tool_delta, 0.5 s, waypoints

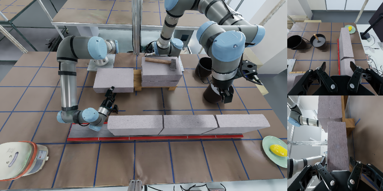R -200 721 468, 29 0 96, 0 100 0, 89. L 403 443 280, 51 86 0, 3 -2 -100, 88. Camera 829, 4 86 50, 100 -4 0

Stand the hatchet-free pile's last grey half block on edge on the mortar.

R487499532500500500500 L500500500500500500501
